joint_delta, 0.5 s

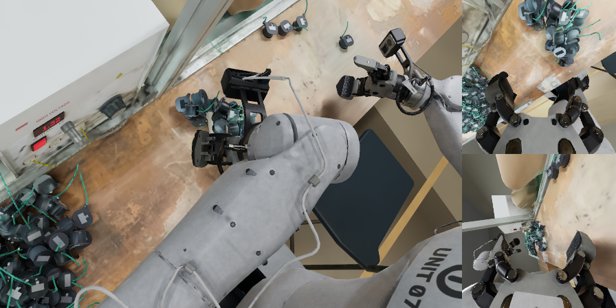R joints -119 -64 132 -83 21 -13 68, 256 -466 120, 80 46 -38, -30 -23 -93, 120. L joints 29 -84 -9 -98 41 44 -87, 297 -84 167, 14 -14 -98, -66 -75 2, 109. Camera 358 199 764, -10 -43 -90, -61 -68 40

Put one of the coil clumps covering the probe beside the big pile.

R487513488500514496486500 L461388541650410561539494
